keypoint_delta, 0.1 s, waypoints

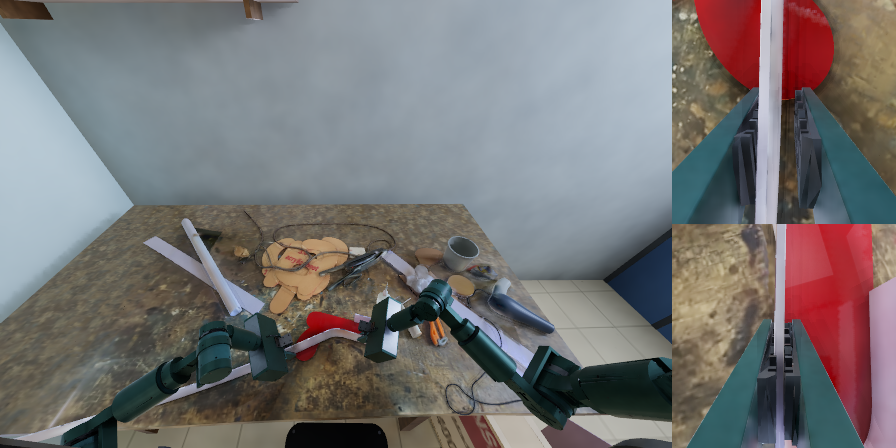R 84 739 297, -40 90 16, 29 -4 96, 4. L -141 740 256, 38 91 18, 42 1 -91, 13. Base. Camera 775, 0 66 75, 100 0 0

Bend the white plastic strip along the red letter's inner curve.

R499500499502500505499500496 L508500480495500516493500504 B500500500
